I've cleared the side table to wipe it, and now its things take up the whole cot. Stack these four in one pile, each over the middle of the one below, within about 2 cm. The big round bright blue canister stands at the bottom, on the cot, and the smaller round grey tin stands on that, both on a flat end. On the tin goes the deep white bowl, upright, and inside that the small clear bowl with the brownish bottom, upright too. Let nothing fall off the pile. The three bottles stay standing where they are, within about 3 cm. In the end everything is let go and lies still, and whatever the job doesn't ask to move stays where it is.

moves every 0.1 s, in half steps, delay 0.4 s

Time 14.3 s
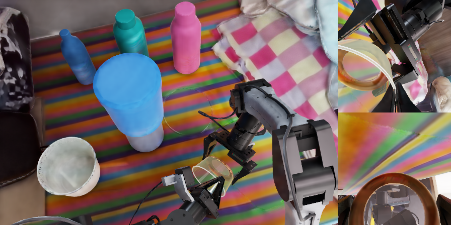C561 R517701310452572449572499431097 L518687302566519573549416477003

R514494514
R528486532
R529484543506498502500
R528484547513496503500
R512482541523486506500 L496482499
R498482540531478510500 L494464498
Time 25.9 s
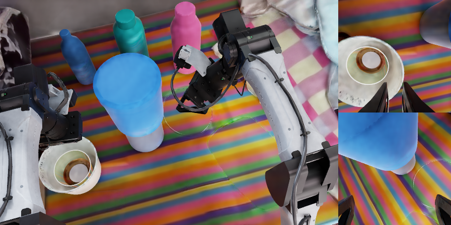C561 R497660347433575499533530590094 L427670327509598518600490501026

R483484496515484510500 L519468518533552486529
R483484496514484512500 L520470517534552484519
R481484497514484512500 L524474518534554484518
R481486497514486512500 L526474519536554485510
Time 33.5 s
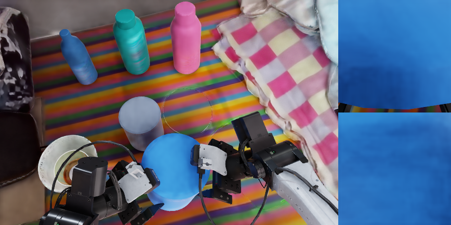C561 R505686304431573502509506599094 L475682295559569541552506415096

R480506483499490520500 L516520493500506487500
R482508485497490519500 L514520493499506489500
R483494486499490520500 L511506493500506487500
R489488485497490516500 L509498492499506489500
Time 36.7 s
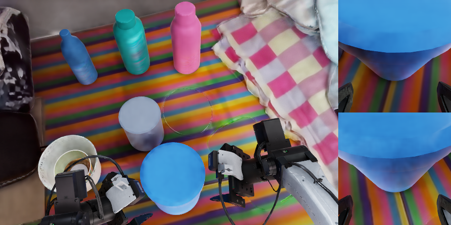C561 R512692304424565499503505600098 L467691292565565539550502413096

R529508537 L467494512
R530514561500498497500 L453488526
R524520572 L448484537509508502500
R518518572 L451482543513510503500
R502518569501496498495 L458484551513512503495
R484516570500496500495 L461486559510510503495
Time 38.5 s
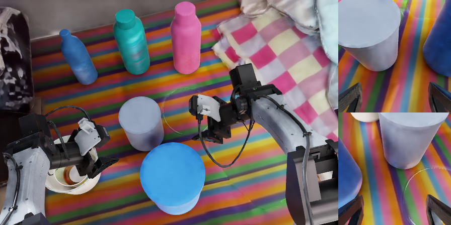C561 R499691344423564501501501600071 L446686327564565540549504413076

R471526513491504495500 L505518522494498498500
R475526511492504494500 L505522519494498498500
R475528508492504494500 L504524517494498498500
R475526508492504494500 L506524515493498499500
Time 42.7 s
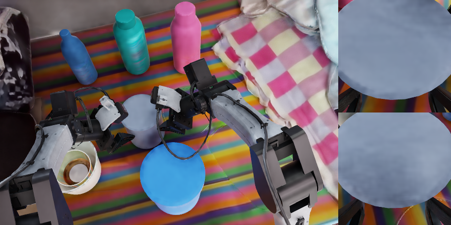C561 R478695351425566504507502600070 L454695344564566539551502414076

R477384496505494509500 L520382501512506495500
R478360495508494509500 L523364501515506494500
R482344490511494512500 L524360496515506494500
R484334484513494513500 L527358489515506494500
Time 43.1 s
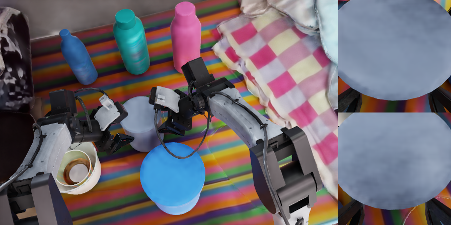C561 R478693348427569500507508599070 L454692341562570536553496415076

R487330478514494514500 L531360482514506493500
R486360483517494514500 L527400486514504493500
R489360475517494514500 L531404479514504493500
R496356461513492513500 L537400465506506492500
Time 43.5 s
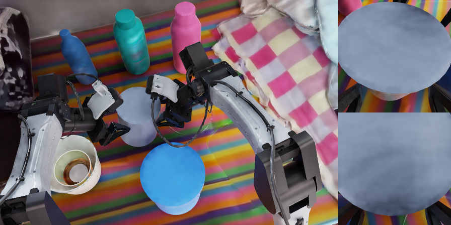C561 R478680348429570497507512599070 L454674341562570536553497415076

R501342449514492514500 L543384452506506492500
R505338441517492517500 L546378445511506493500
R514350423514492517500 L555390428511506493500
R520360413514492517500 L561402418509506492500
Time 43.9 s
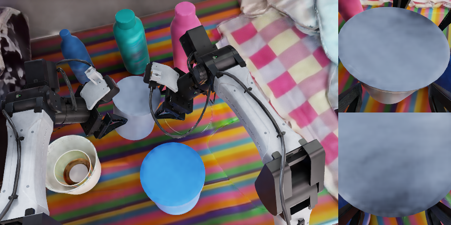C561 R480666346430571497508511599070 L455659339562569537553498415076

R526382407514492517500 L566426412508506491500
R524400406514492517500 L566444412506506490500
R519424412509492518500 L559464419501506490500
R516446412504490517500 L558488418496506489500
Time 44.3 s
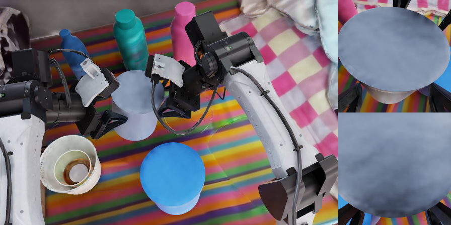C561 R485649336430572498508511599070 L460642329561570539553501415076

R517462410502490517500 L558506415492506488500
R511466421502490517500 L553510427492506488500
R511464421505490519500 L552508429493506486500
R511470421505490519500 L552514429493506486500
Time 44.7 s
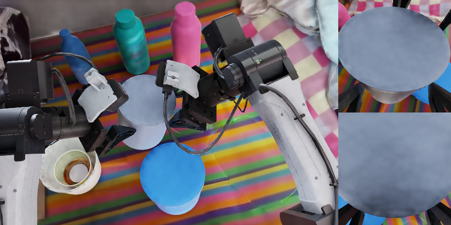C561 R491641326430571502509506599070 L466634319560568543553507415076

R511476421503490518500 L552520429490506487500
R506474427503490518500 L548520433490504487500
R500478438502490520500 L542524444489504488500
R498482443502488520500 L538528451489504488500
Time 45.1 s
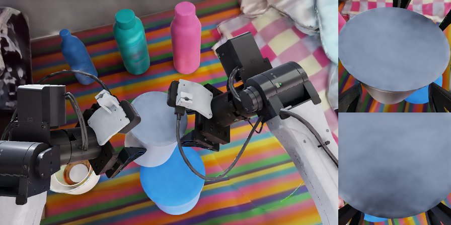C561 R496642315431572502509506599070 L472635308560568543553507415076

R492492457502488520500 L531536463489506488500
R486498467502490520500 L526542472489506488500
R484506476500490518500 L522548480491506489500
R485508477500490518500 L521550481491508489500
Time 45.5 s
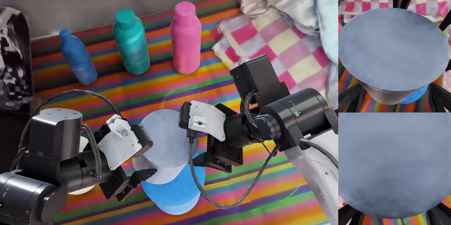C561 R501644306431572502509505599070 L477637299560567544553508415076

R487506478500490518500 L517550483491508489500
R490508478500490518500 L515552482491510489500
R493504481497490513500 L511550483488510493500
R495500481494490510500 L507548482483510496500
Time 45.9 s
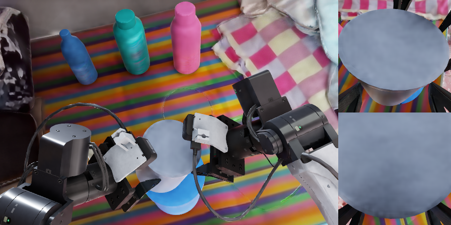C561 R502649304430572502509505600070 L478642297560567545554508416076

R496488486497490510514 L507534485485510496511
R497490487498492509514 L506524490491510495511
R505488494499492510520 L498518493495510496517
R513488497499494507514 L490516494497508497512
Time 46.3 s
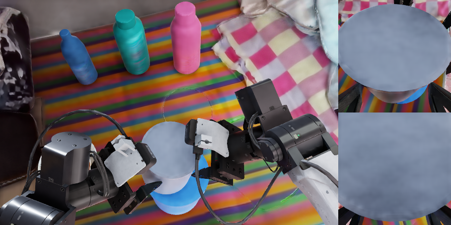C561 R502652304428569503508504600070 L478646296561564546555507416076

R523490501501496506508 L482514490498508499506
R526488503502496504500 L479512488500508497500
R522484502503496505500 L485506490503508497500
R517480504506496505500 L491500489504508498500
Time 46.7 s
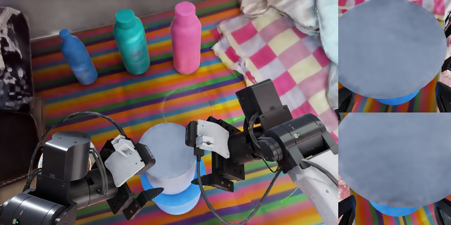C561 R502652303426567500505505600093 L477648296563566542553503415095

R515476504508496506500 L491498489504508498500
R516472506508496506500 L488494493506506499500
R516470506508496506500 L487490494507506498500
R518470507510498506500 L488488493508506499500
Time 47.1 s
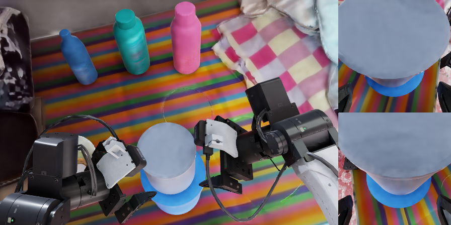C561 R506653303426567498505508600097 L473649294564567539552500415097

R513472506510498506500 L491488495510506498500
R509474505509498505500 L497490497510506498500
R503474503508498506500 L501492498507504498500
R503474503506498505500 L501494498504504498500
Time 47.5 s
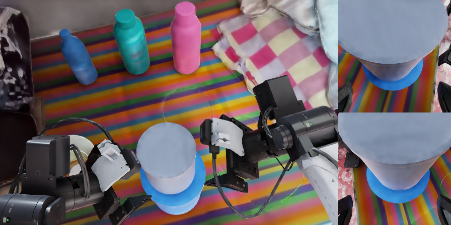C561 R508653303426567498504508600097 L471649293563567538552499415097

R503476503506498505500 L501494498
R502476504506498505500 L501494498
R500482503505500504500 L501496498
R500490500
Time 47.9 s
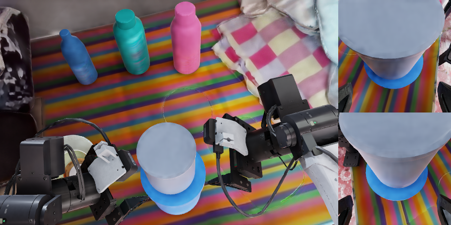C561 R509652303426567498504507600097 L470649293564567539551501414097

R500494500
hold
hold
hold
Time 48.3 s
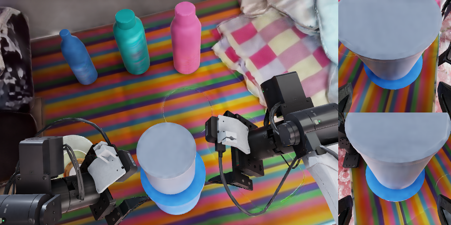C561 R509650304425566499503505600097 L470648293565566538550501414097

hold
hold
hold
hold
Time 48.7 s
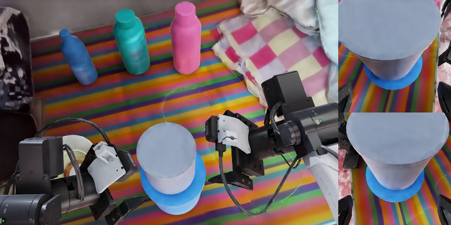C561 R509649304424565499503504600097 L470648292565566539550501413097

R507500504500502500500 L481518507502494501500
R514500509500506500500 L463538513504488501500
R518500513502508501500 L452558514503484503495
R520500514502508501500 L450574516502486504495
R519502511500508500500 L449574517505488504500
R519502511502508501500 L449574517505488504492
R519500511503508500500 L449574517506488502495
R519502511500508500500 L453570516506490502492
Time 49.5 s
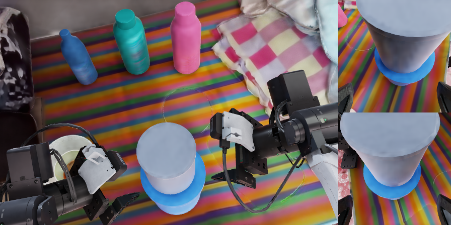C561 R512649305424565502508505600097 L463652295560565547559504420095

R519502508500508500500 L456570513504490501492
R519502511503508500500 L454570514504490501492
R519500511503508500500 L452574514503488500492
R518502507500506500500 L459570512500488500492
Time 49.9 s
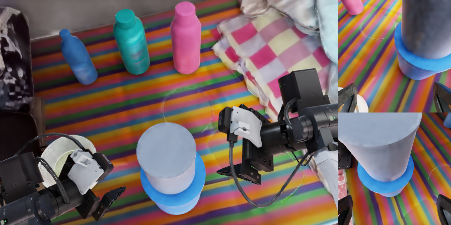C561 R516649308425565507514505599097 L452664299551565557569508428085

R518502507500506500500 L461570509498488499492
R516500508503506500500 L462568508500488497492
R514500509503506500500 L466566506498488496492
R512500507 L475558505497492495492
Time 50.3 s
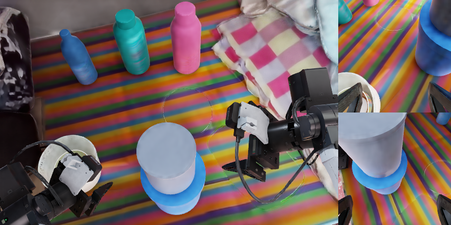C561 R519649310425565511519505598097 L444672303544564564575514435074

R509502505500504500500 L486546501497494495492
R506500505 L490542499498494493492
R505502504 L494540498498496493492
R505502504501502498500 L497538497495496493492
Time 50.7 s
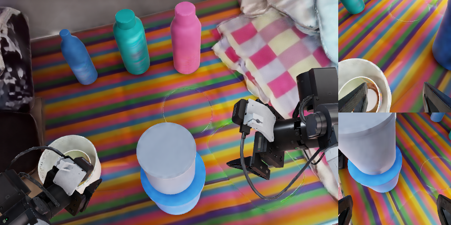C561 R522649311426565514524506597097 L436680305537563569580517442062

R505502504 L497536497495496493492
R505502504 L497536497495496493492
R507502504500502500500 L498536496495496493492
R506502505 L498536496494496492494
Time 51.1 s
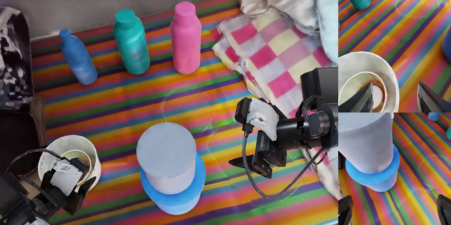C561 R523649312426565516526506597097 L432683307534562571582519445050

R505502504 L501534496494496492500
L505530494494498492500
L508526491494498492500
L508524491494498492500
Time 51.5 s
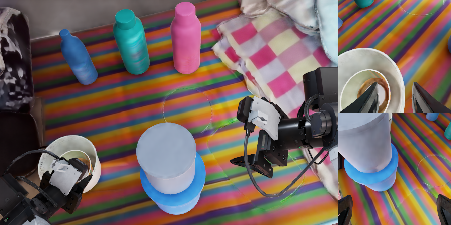C561 R524649313426565517527505596097 L430685308532561572582520447039

L509524492494498492500
L509524492494498492500
L507516495495498493500
L504510498
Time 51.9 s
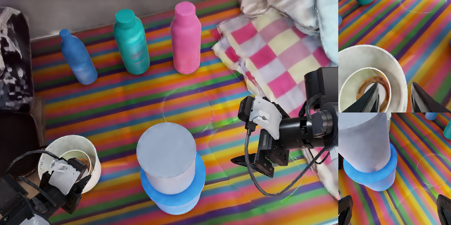C561 R525649313426565517527505596098 L429687308532562572583519447037

L503506500
L503504500
hold
hold
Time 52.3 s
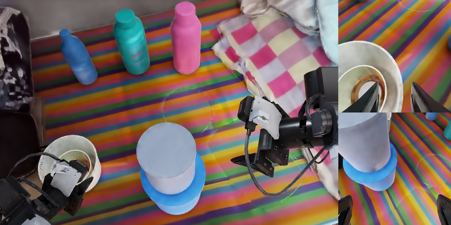C561 R524649313426565517527505596098 L430689307533562571584516447037

hold
L505510509
L510520522
L517528527
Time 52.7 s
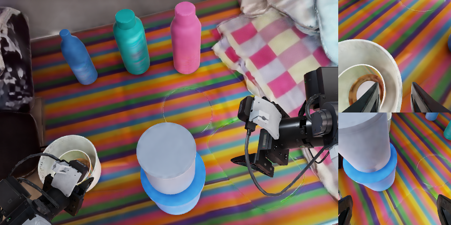C561 R524649313426565517527505596098 L430690307533563571584514448037

L518534525494498495500
L515536523491496495500
L513536522491494495500
L507526511493494496491
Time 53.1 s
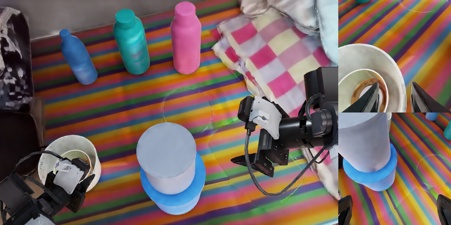C561 R524649313426565517527505596098 L431691310533561572583518447037

L502516501491494498491
L498508499494496501495
L497504500
hold
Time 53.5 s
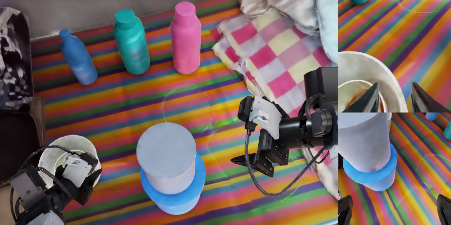C561 R524649313426565517527505596098 L434696315534560572583517447035

hold
L497502500499498502491
L500500500499498502491
L500500500499500502484
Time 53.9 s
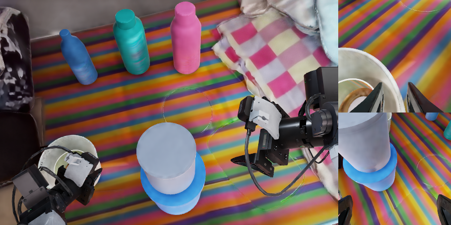C561 R524649313426565517527505596098 L434697315534561571584514448028

L500500500500500500486
L499498502502500501490
L500498500500500500492
L500498500500500500495
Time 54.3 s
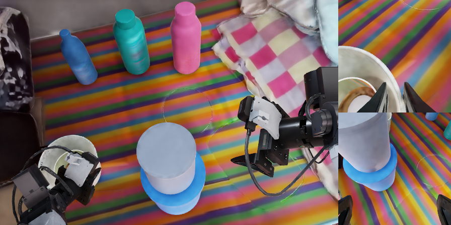C561 R524649313426565517527505596098 L434697315533562571584514448016

L500498500502500501495
L500476500
L500456500
L499414504
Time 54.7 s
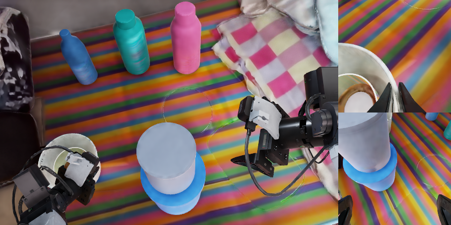C561 R524649313426565517527505596098 L434698315533563571584514448008

L494376513507502504493
L495344522514502509493
L501334521516504508493
L510334516515504507493
L515336513512504507493
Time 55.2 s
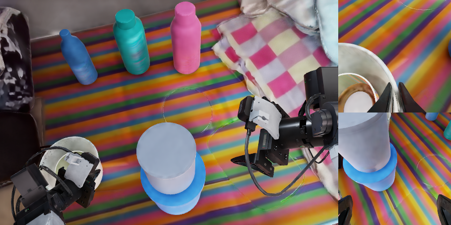C561 R524649313426565517527505596098 L435693312535566567585508448008

L524340509510504506493
L526344509509504505493
L532352506507502504493
L537354502507502504493
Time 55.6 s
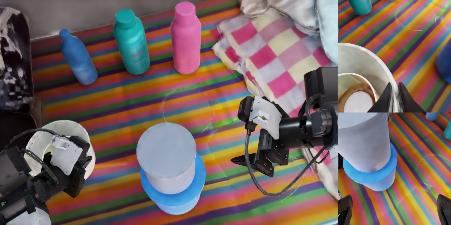C561 R524649313426565517527505596098 L437670313535565568584510446008

L545358499507502504493
L552362497506502502493
L560370493504502501493
L566378490504500501493
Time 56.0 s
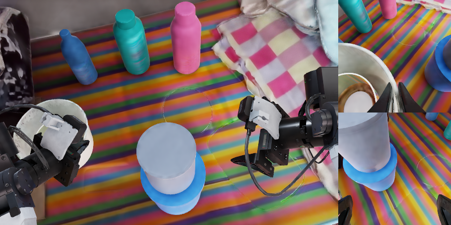C561 R524649313426565517527505596098 L443646313538564567581512443008

L577392486504498501493
L582402483503496500493
L572428482503492500493
L560448487503488500493
